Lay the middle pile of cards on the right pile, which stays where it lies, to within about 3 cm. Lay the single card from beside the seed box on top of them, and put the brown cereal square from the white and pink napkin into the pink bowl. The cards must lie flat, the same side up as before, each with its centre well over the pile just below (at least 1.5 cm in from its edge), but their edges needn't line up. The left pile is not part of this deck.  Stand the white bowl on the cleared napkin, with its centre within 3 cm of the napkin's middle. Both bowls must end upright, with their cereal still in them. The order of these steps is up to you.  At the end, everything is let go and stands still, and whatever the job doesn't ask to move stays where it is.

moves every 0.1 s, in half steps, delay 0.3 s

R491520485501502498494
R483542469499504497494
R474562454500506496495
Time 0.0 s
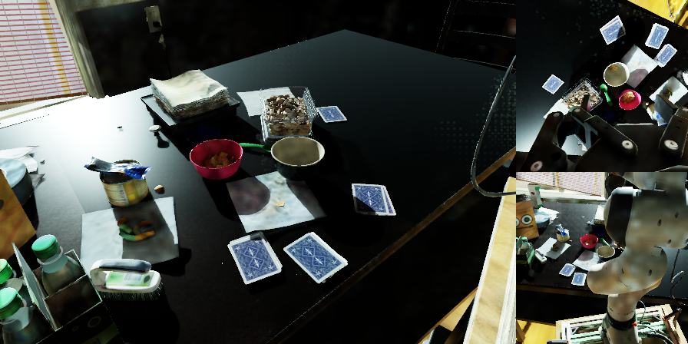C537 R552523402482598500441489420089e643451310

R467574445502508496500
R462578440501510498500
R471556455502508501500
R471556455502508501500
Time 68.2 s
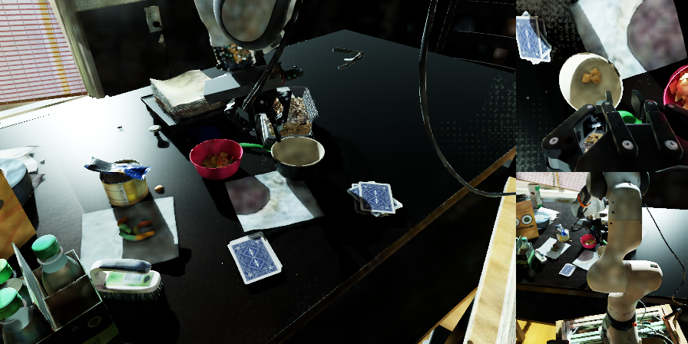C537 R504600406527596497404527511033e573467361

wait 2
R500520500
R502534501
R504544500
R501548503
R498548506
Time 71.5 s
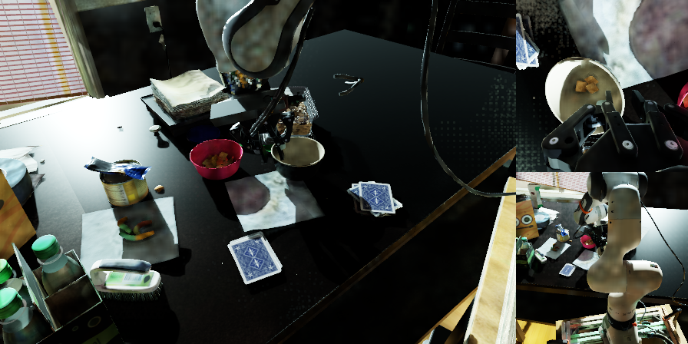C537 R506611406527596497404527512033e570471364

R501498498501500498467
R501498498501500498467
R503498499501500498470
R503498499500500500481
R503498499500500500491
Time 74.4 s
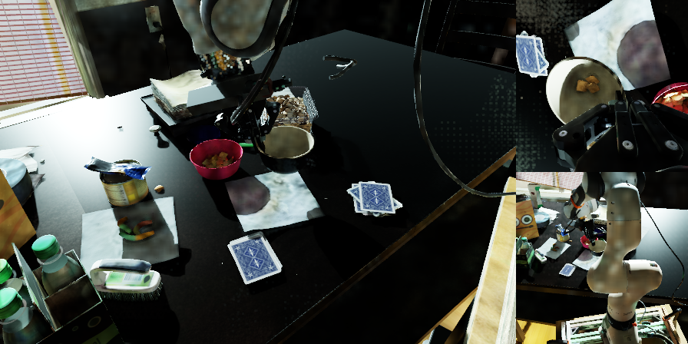C537 R498599396527596500404527511005e571466358

R466532468493504501495
R467534481493504501495
R468536493492504503495
R469538496494504504495
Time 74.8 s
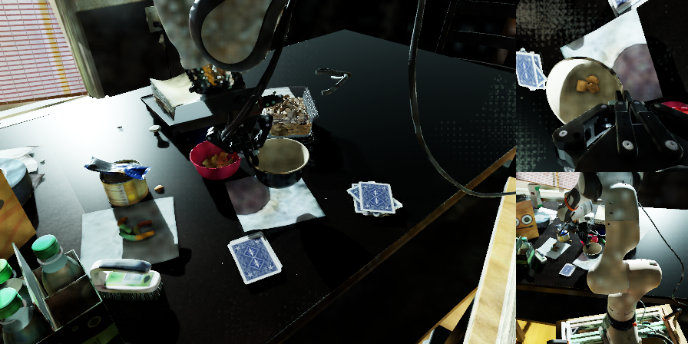C537 R495602388528596500405528511005e569467356

R468538497494502504495
R468538497494502504495
R468538499496502505495
R468538499496502505495
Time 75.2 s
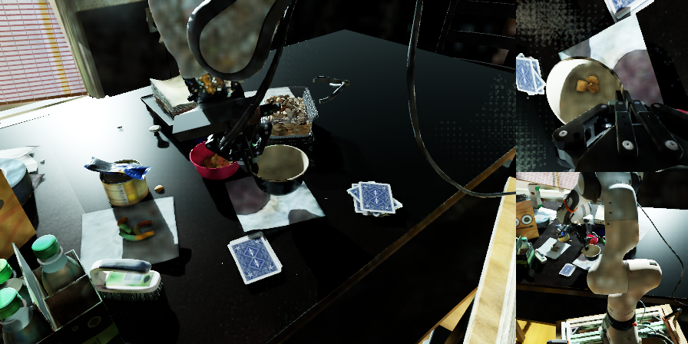C537 R495605386529596499405529511005e567469356

R467534501496502505495
R469528502498502506495
R468522504498502506495
R470518505
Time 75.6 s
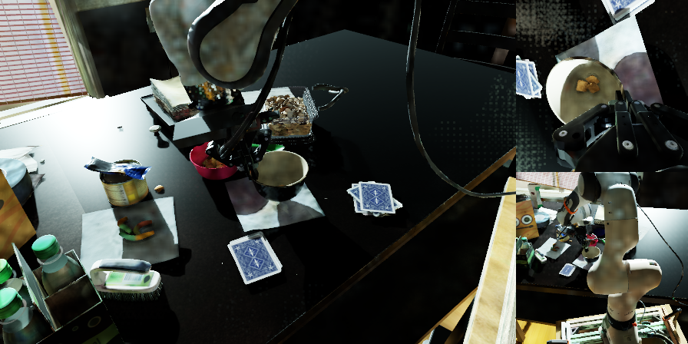C537 R495608386529596498405529511005e566470357

R472516505
R472516503
R475516502
R483514499
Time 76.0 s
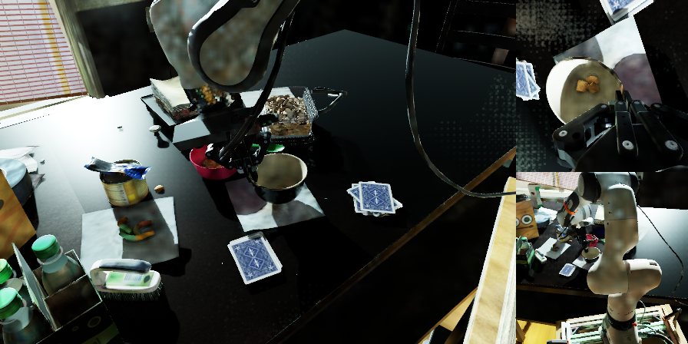C537 R494609385529596498405529512005e565471358

R490510498
R495504496
R497498497
R500500496
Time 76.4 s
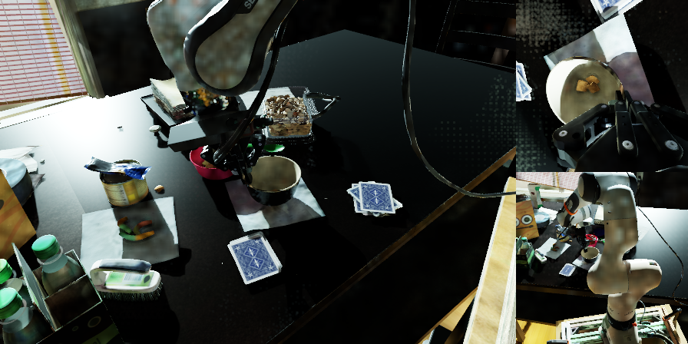C537 R492611386527596498405527512005e564473359

R502500496
R503500497
R503500497
R503500497
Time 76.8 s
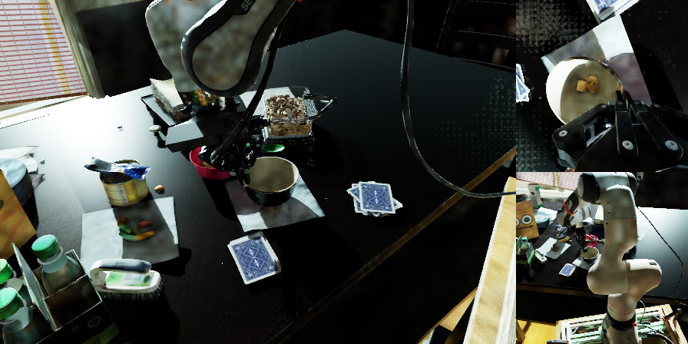C537 R491611386527596497405527512005e563473359

R503500497
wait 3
R504500500500498500523
R504500500500500500523
R504498500500500500522
R504500500500500500512
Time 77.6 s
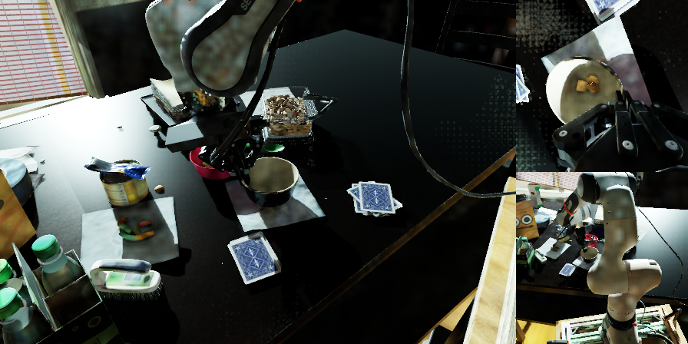C537 R491611386527596497404527512005e563473359

R504500500
R504500500
hold
hold
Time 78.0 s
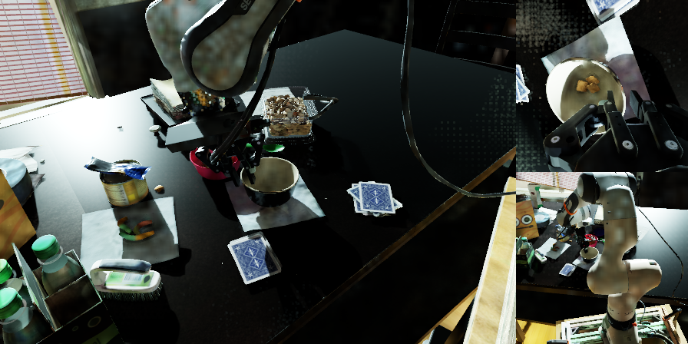C537 R491611386527596497404527512028e563473359

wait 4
R495478502
R490460502
R481428503
R475402502
R477396499
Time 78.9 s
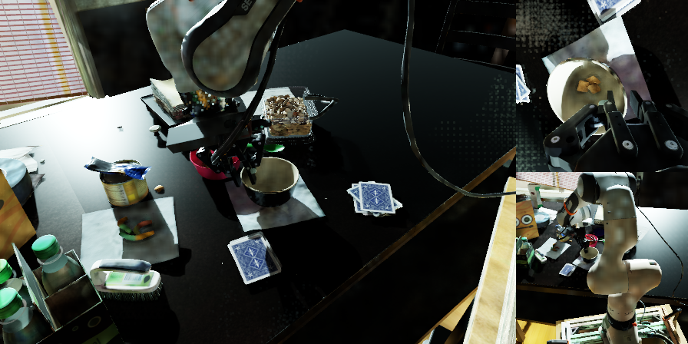C537 R491611386527596497404527512028e564473358

R475402498
R484434496
R491464496
R497486497498500495500
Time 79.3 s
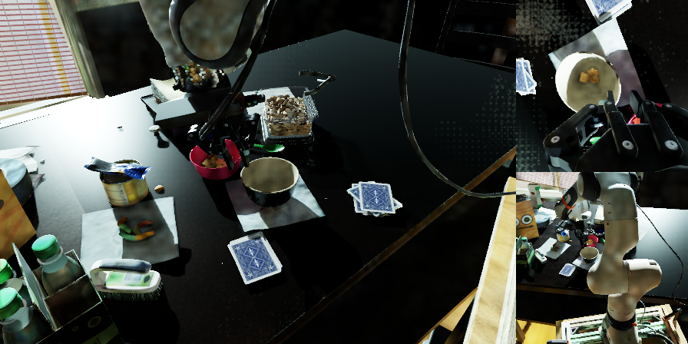C537 R488599387525597498404525512028e566469356

R498496495496500494500
R497498497496500494500
R495498496
R493498497
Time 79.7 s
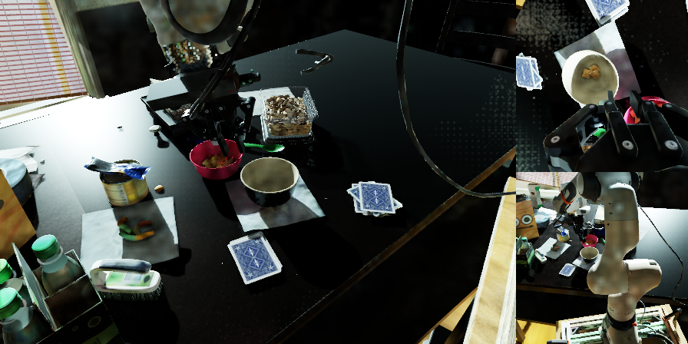C537 R486593387525597498404525512028e568467355

R492502499
R494506499
R495506502
R497504501
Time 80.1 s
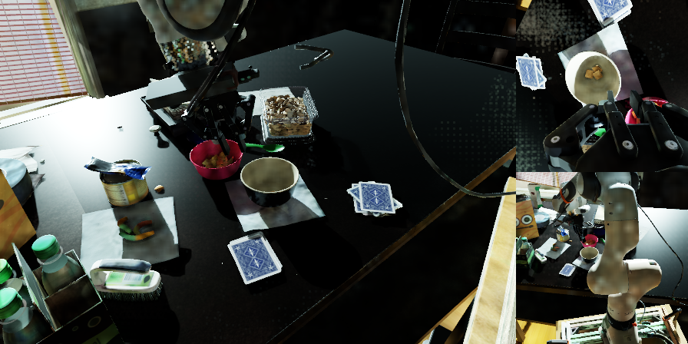C537 R487592386527596497404527512028e568467355

hold
hold
hold
hold
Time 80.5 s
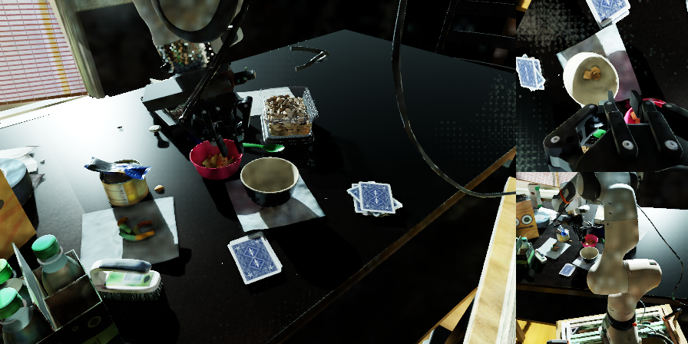C537 R486593386527596496405528512028e567469355

hold
R504498502
R504498502
R504498502
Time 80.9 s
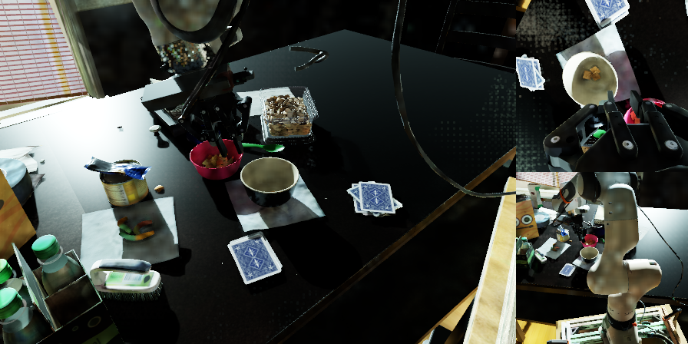C537 R486593386527596496405528512028e567469355

hold
hold
hold
hold
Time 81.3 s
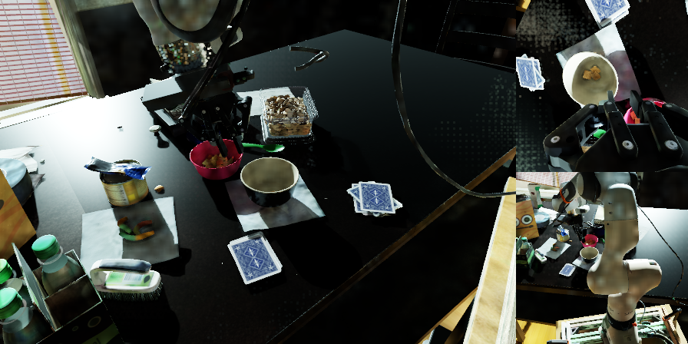C537 R486593387527596496405528512028e567469356

hold
hold
hold
hold
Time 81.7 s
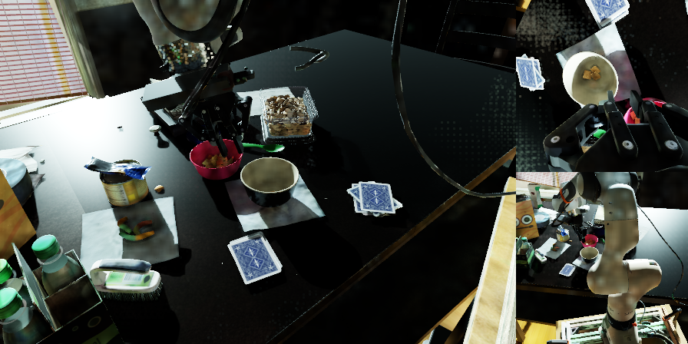C537 R486593387527596496405528512028e567469356

done
